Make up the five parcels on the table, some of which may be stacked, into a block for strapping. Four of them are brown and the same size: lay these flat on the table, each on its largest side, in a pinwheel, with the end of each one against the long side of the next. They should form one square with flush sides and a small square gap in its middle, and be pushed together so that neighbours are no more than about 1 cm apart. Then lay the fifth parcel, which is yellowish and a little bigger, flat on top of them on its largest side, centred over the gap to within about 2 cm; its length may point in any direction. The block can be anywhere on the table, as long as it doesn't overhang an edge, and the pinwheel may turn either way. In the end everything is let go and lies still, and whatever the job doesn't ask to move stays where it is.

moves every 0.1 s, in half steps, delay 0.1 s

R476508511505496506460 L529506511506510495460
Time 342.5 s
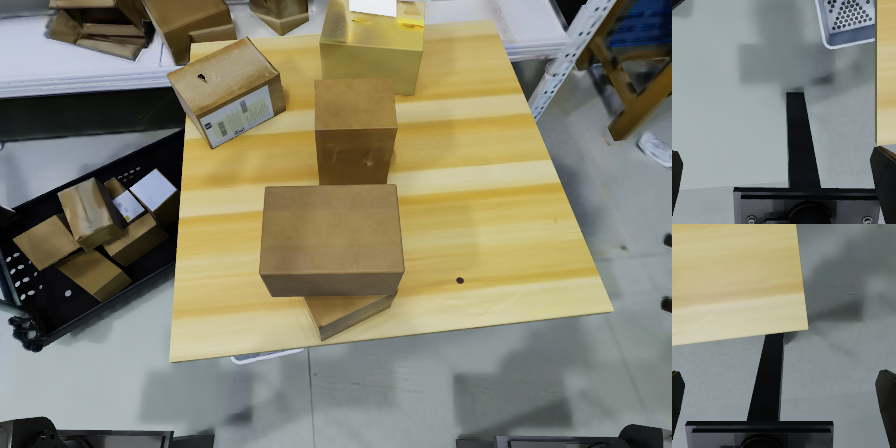C564 R590562305501588548600499499087 L412565305498589545600500504087

R453514524511492514460 L557512521513520490460
R446512522511492517460 L564510521513522487460
R433504522514492522460 L576502522516526485460
R428500528518492524461 L582500530521530484461
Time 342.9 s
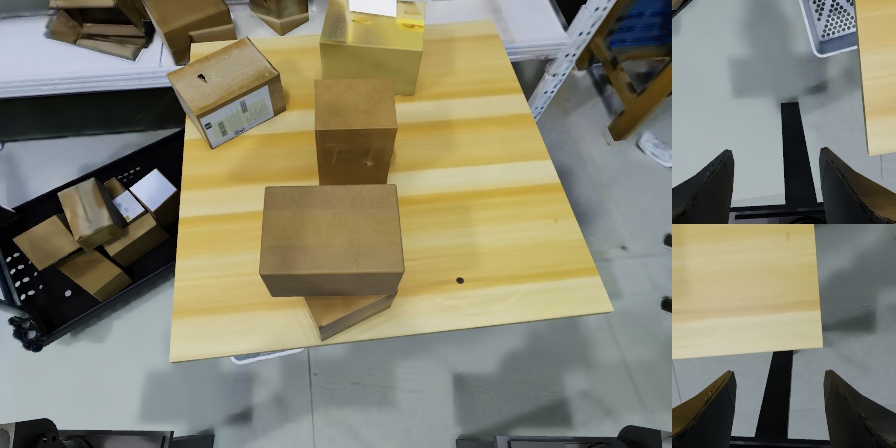C564 R585567310495586551600504503019 L419569309505587548600497495019

R434498523517492522481 L575500525519528485480
R433502522516492523500 L578504523518528484500
R430504527517492525500 L582504527521532484500
R436500522514492522500 L573500522517528486500
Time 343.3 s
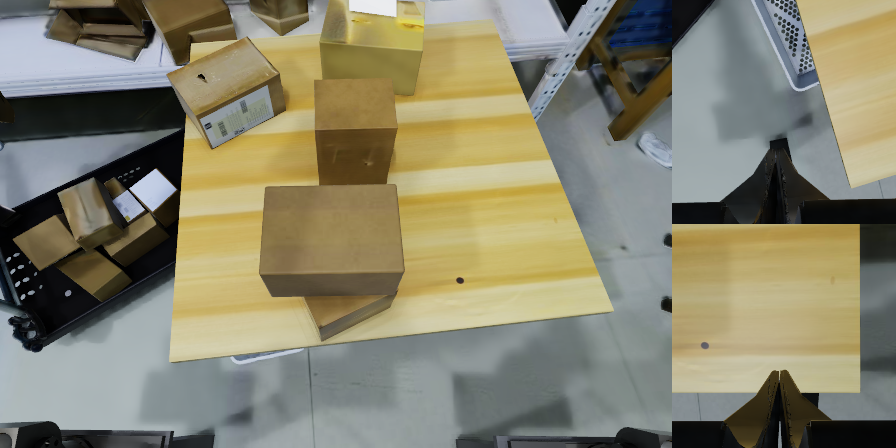C564 R576570316486580558599512508000 L430571316518581556598493480000

R435502520513492523500 L576502519516530485500
R431502526516492523500 L580504524519532485500
R436500519513492523500 L573502519517530486500
R437502516510492523500 L573510519513530487500
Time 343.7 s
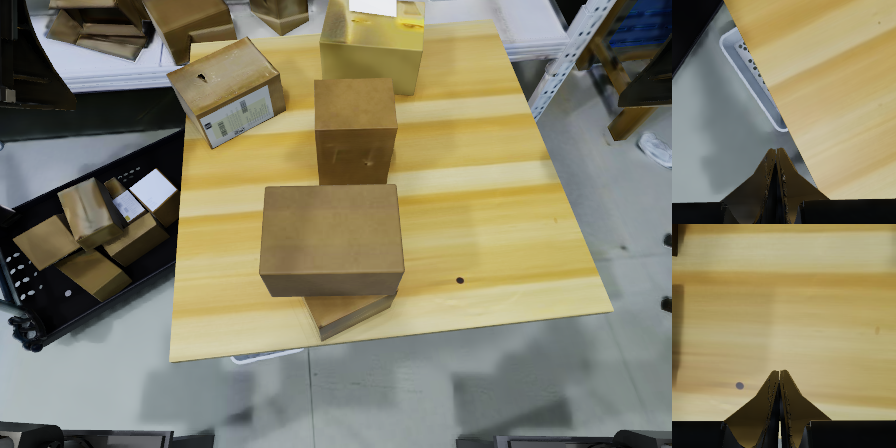C564 R568573322476574563597520513000 L440574321530575559593489466000

R435500520513492523500 L575514525515532486500
R434502519513490523500 L578520525513534487500
R430512521511490524500 L582526525513536487500
R427518526511490524500 L589528527513536487500
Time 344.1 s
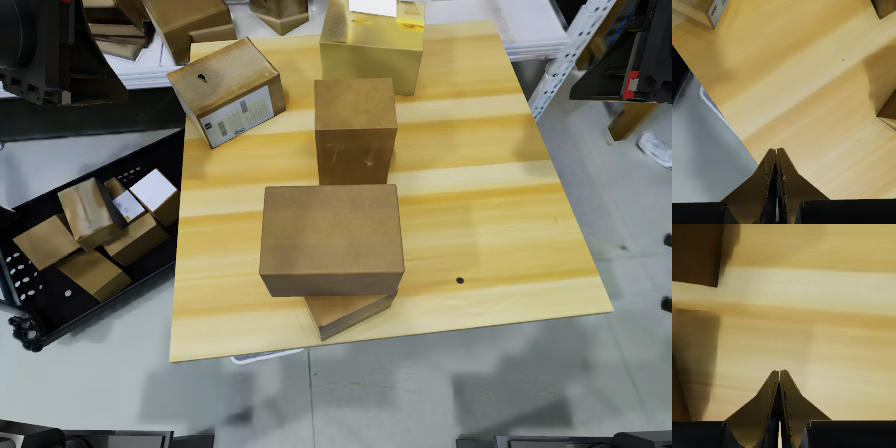C564 R560576328468567567595527519000 L451577327543567561587488452000

R435518520507490522500 L579522520511532489500
R435522518504490522500 L578524518513534487500
R433526524506488524500 L580522521515536486500
R438528521503490520500 L572522515511532489500
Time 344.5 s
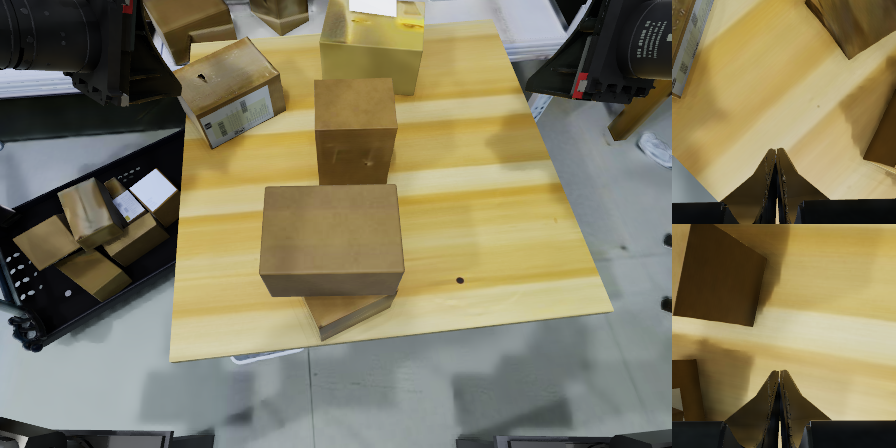C564 R552579333460558571591532525000 L461580332553560560580488441000

R435532518504488522500 L578528513513534487500
R432528523510488523500 L582524517519536485500
R443522514506490521500 L569522510514532489500
R443530509502490519500 L566528504510532490500
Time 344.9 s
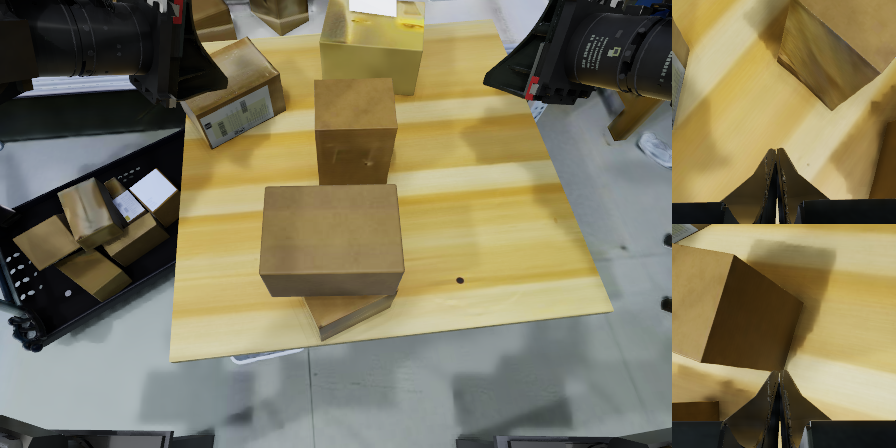C564 R544583338452548573587538532000 L471584337565550557570490429000

R446526512506490518500 L565524508514532489500
R446526512506490518500 L565524508516532488500
R461524502500492513500 L546522497508524494500
R466522499499492511500 L539522492506522495500
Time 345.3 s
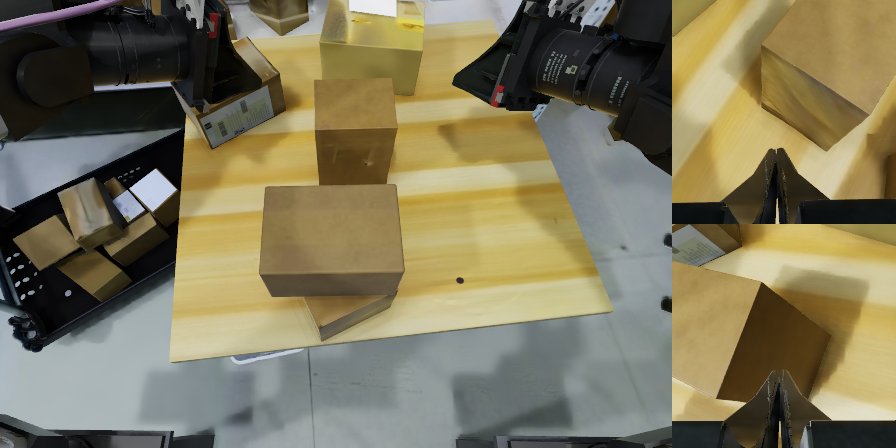C564 R537587342446539574583542538000 L479587340574542552560492421000

R467516500501492512500 L538516496511520494500
R466518499501492512500 L539518498509520495500
R470522498500492510500 L534524494505518496500
R472520496499494508500 L529518495505518496500
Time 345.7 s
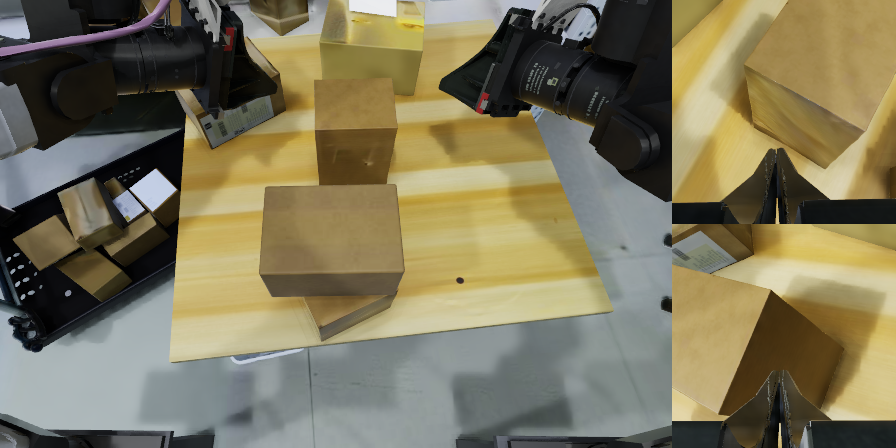C564 R534590343443535575580544541000 L483590341579538549555495417000

R473516498499494508500 L528514494506516495500
R475514497501494507500 L529514495506516495500
R475514497501494507500 L528516494505516496500
R476514496499494506500 L525516493503514498500
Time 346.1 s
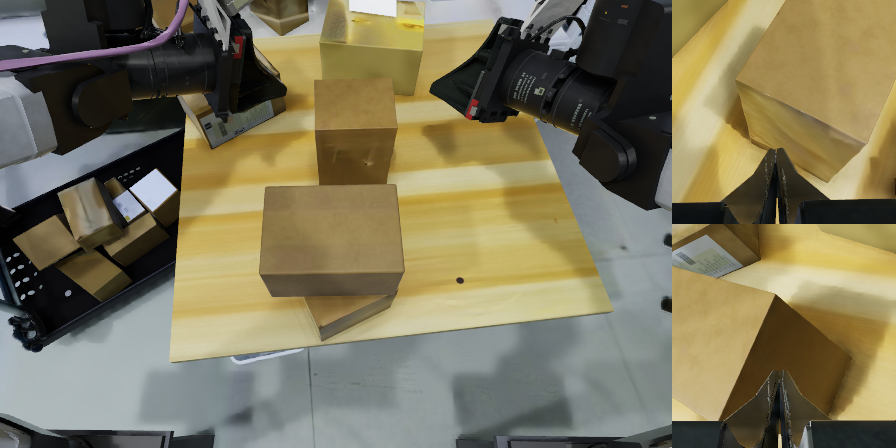C564 R532592344441531575578545543000 L486592342582534546551496414000

R479510496496494505500 L521510491503512498500
R484506495496494505500 L518506491503510498500
R485502494498494504500 L517504492502510499500
R486500495498496504500 L514504492502508499500
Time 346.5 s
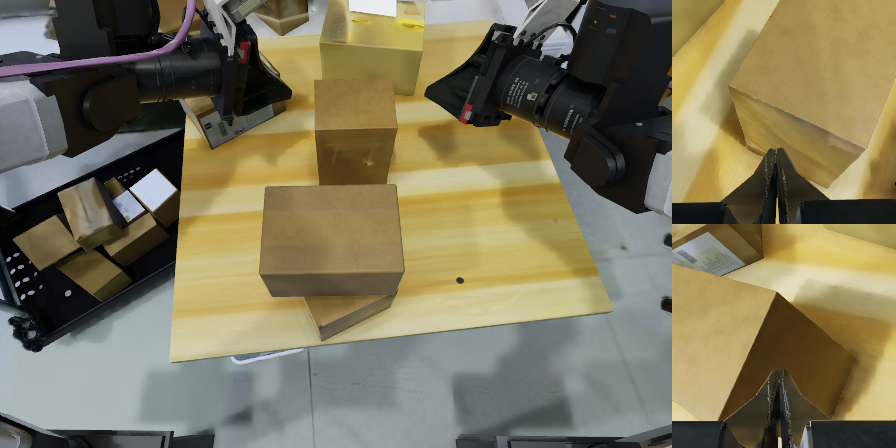C564 R531593344440531574578546543000 L487593342583534545549497413000

R486500495 L514504492502508499500
R486500495 L514502492502508499500
R486500495 L514502492502508499500
R486500495 L514502492502508499500
R488500497 L512502493502508499500
R490500497 L512502493502508499500
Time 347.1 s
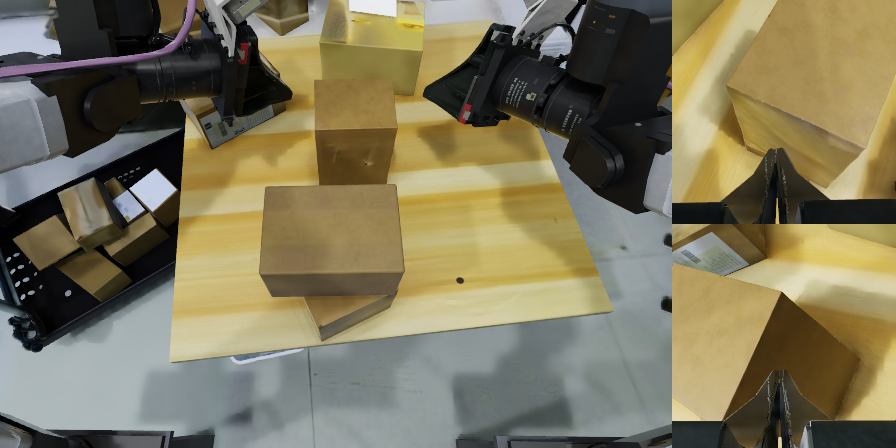C564 R530593343440531574577546544000 L487593342583533544548496412000

R493502498 L511502494502506499500
R496500498 L510502497
R496500498 L510502497
R495500496 L509502495
R496500498 L509502495
R496500498 L509502495
R496500498 L509502495
R496500498 L509502495
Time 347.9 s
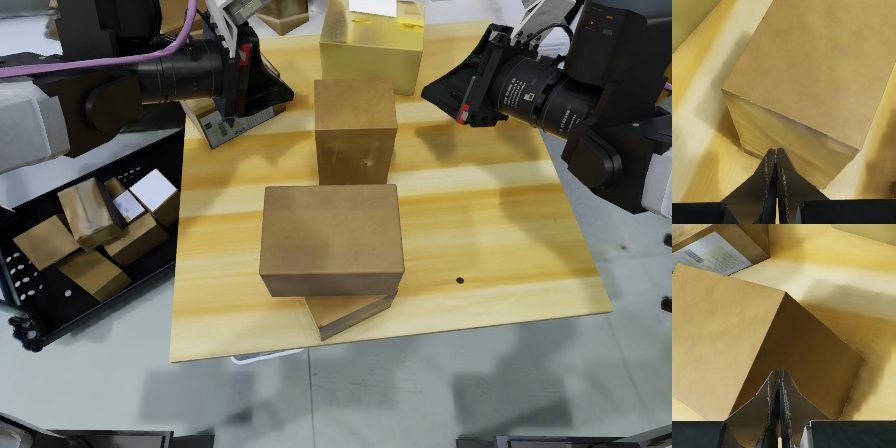C564 R530593343440531574577547543000 L488593342584533544547497412000

R496500498 L508502497
R496500498 L503504498
hold
hold
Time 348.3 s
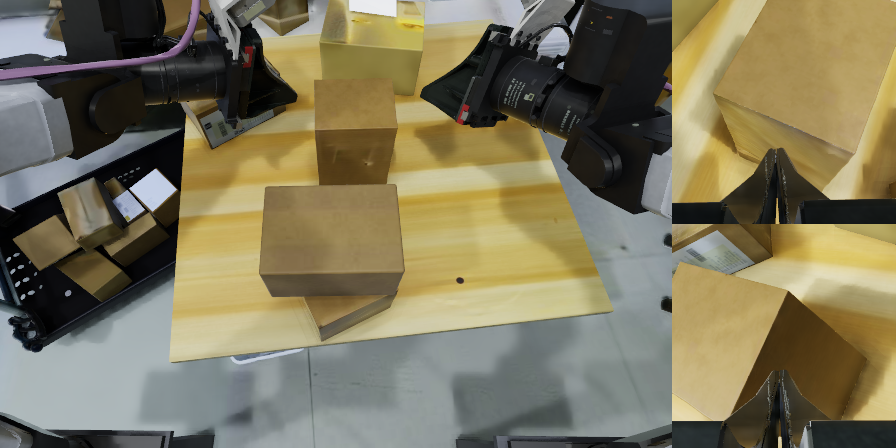C564 R529593343439531573576547544000 L489593341584533543546496411000

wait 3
R498526501 L501524502
R498550504502504499500 L502548503501500502500
R497576500 L501572502
R498586497495506496500 L503580500498498504500
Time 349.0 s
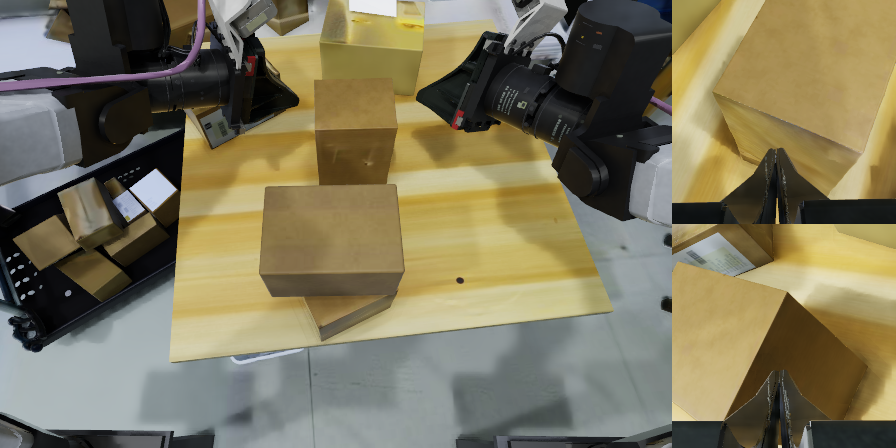C564 R528597343438528573576547546000 L489597342585532543546498411000

R497580500495506496500 L504576502
R496576501496506498500 L504574505498494504500
R487568503499506498500 L509568505497492502500
R480564500498506497500 L516562505496492501500
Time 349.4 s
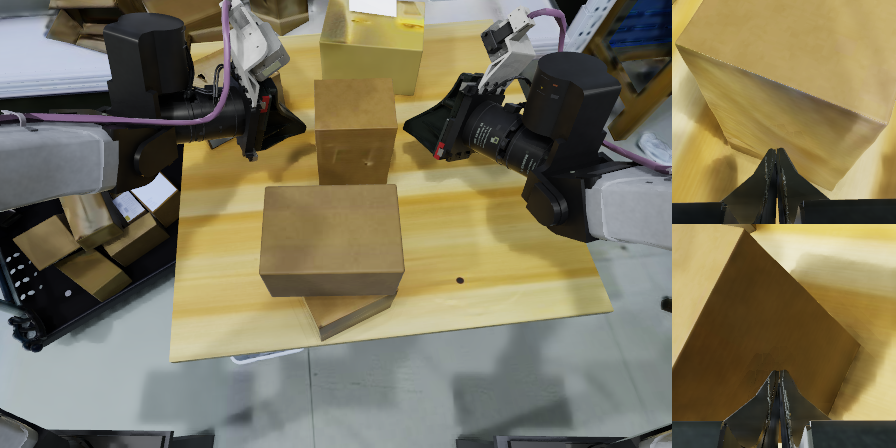C564 R526611343438528573576547546000 L491611341585532543545499411000

R480538503499504498500 L520530510497494500500
R485510507 L520502512499494498500
R482490504502498503500 L522478508502498496500
R474480495502492506500 L530468502502504493500
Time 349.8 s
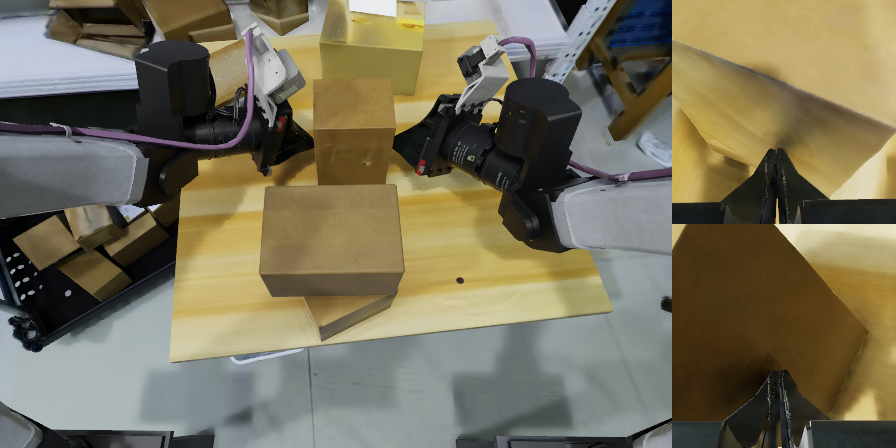C564 R522617342438530573576547545000 L494617341584533542545498411000

R465472491503488508500 L534458499504508492500
R459462486505484509500 L539450495507512489500
R460444491509484511500 L537434499509510488500
R461426492511486511500 L537418499511510489500
R464400493513484513500 L539390498511510489500
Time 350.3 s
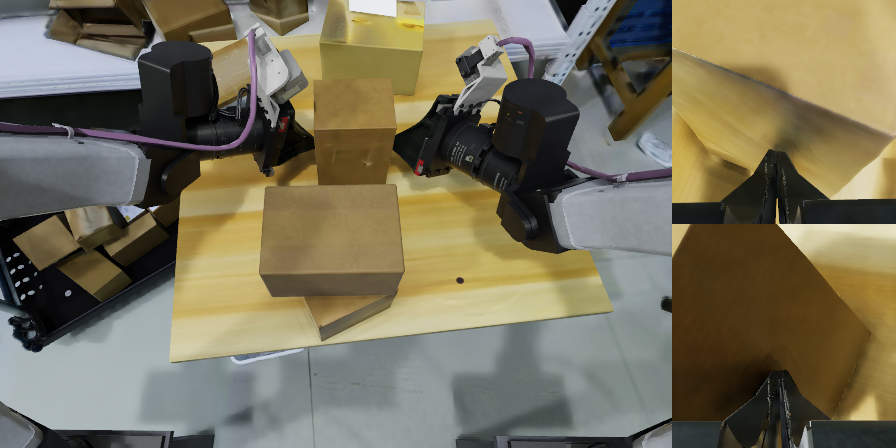C564 R522617342438530573576547545000 L494617341584533542545498411000

R468374492511482514500 L539362495513508487500
R477370500509474528500 L544342491516498485500
R477382503513476530500 L544362494518498484500
R484406499504470538500 L549374485511490484500
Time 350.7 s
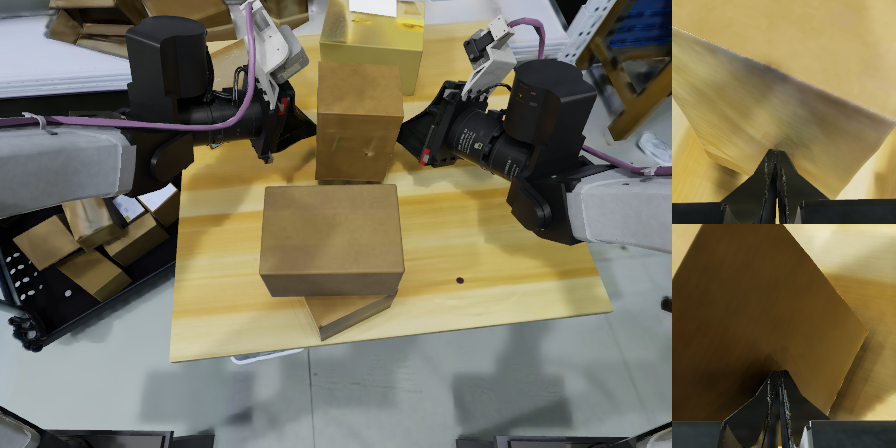C564 R523609343435527571572551546000 L496605341584531546548501412000

R494418495499464544500 L553396484505482486500
R505420496496460551500 L562398485503474485500
R499436493482462542500 L559430492487476487500
R491450485466464531500 L548464503472480486500
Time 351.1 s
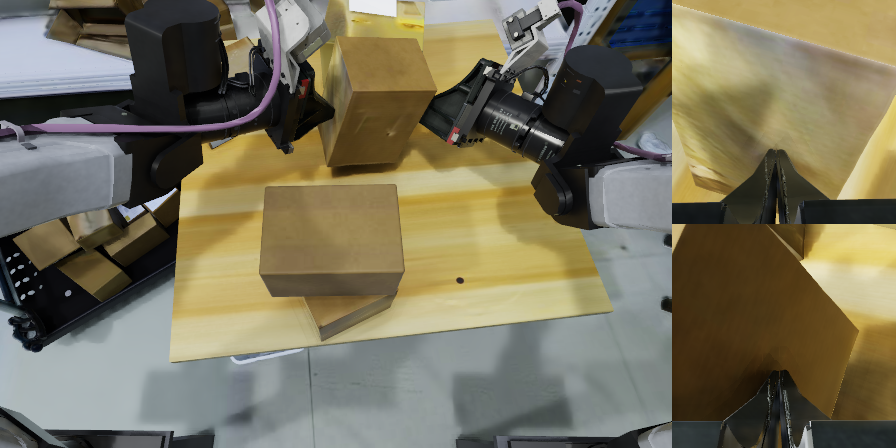C564 R529604346427516567558565548000 L503597338579530553556499417000

R485450484460468524500 L539470511464480483500
R487448487460470521500 L540472512460482481500
R491446492462472519500 L545476506456482479500
R494446495464476518500 L550474502456484476500
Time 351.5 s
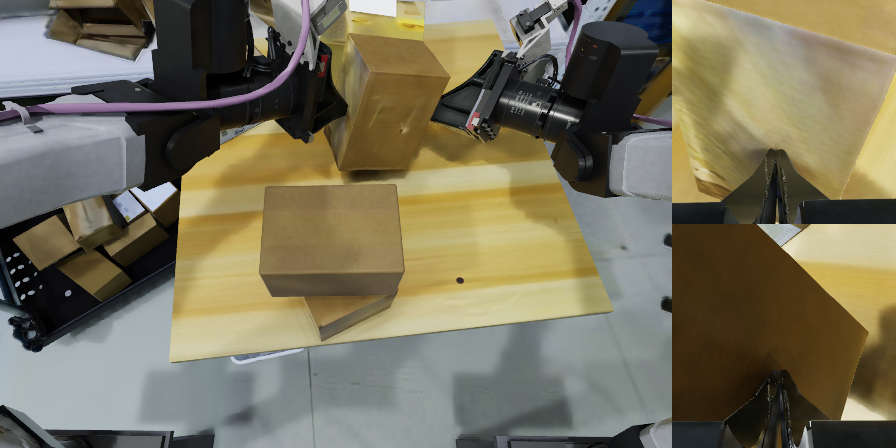C564 R531605346423527557551580532000 L505597340575537555564483425000

R495446496465478517500 L555476495455488474500
R496448498465480517500 L557474491454490470500
R497452502465482514500 L559476492454490470500
R497454502466484511500 L560478489453490468500
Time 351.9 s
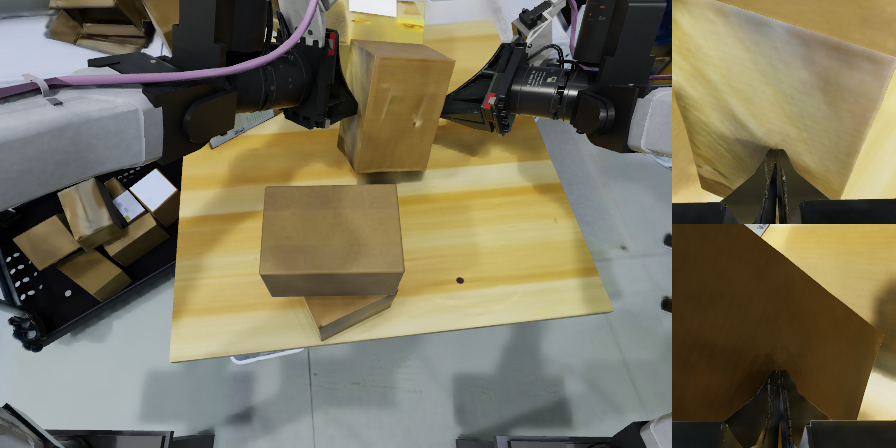C564 R536606347421541546548588504000 L508599341572545553569459440000

R499460508469488506500 L561478491453490468500
R500464513472492504500 L561478491453490466500
R499468511475496504500 L555478495456494466500
R497470510474502502500 L547480499459498466500
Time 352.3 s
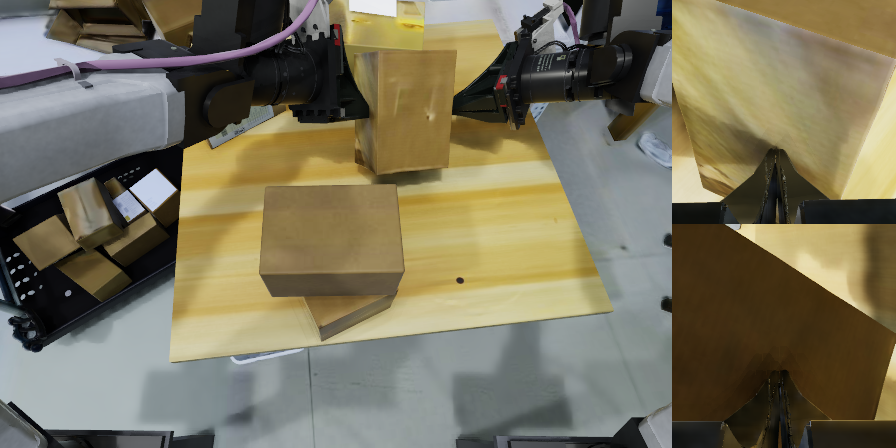C564 R540607349423552537549585482000 L511601342572549550569442457000

R496472505471506502500 L547482499459502466500
R495474506470510501500 L546480500457504468500
R495478506467514500500 L546480500456504466500
R493480508466514499500 L546480500457504465500
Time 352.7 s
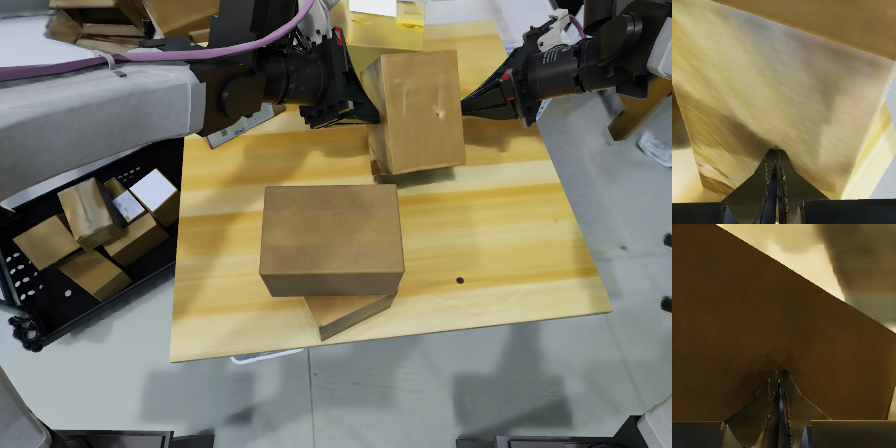C564 R544610349431566530552574458000 L515606343576550540562426475000

R488484507465516497500 L546480500457506465500
R485486507466516496500 L544480501460506465500
R478488504465516494500 L542478502460506465500
R472490504464516493500 L540478499460504465500
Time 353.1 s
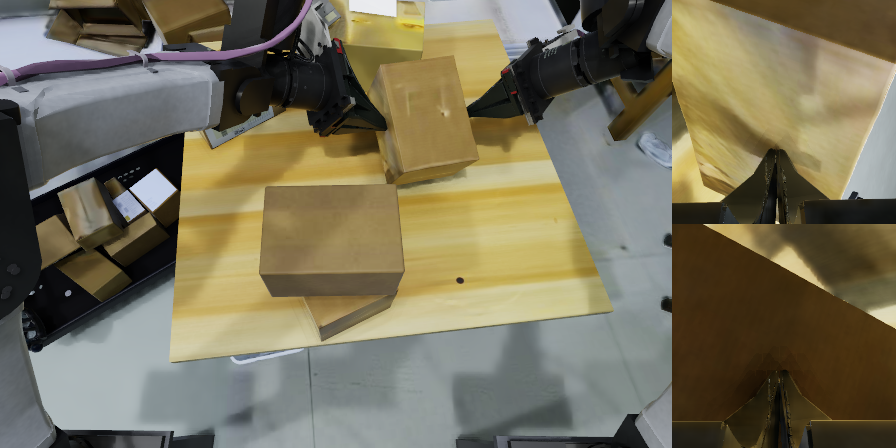C564 R548612349441578522552557436000 L518612343582549530552415494000

R468494505465516491500 L537478502459504466500
R464498503466518489500 L534480501459504466500
R463502498475512494500 L530480499468504472500
R461504495484506502500 L528478496478504479500
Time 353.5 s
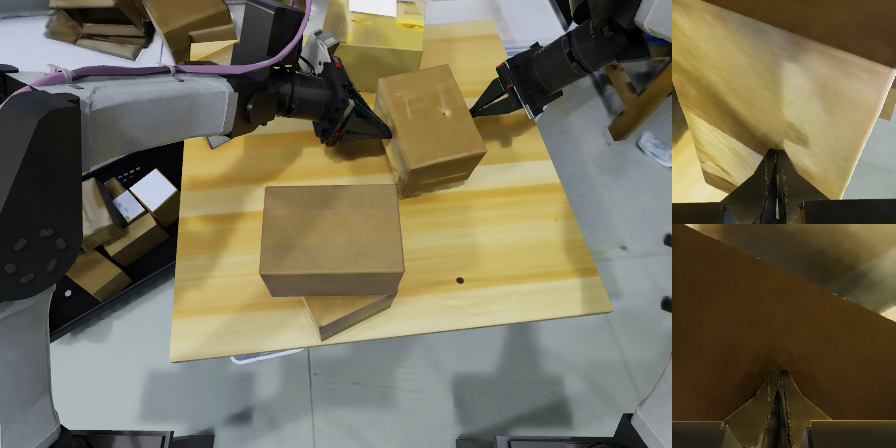C564 R550615350451586513549540422000 L520617344587544522543410511000

R458504492489500506500 L525474496486504485500
R457502488492496509500 L522474496493504488500
R457502488492494509500 L520478500495502491500
R458500485491494512500 L518484501497502492500
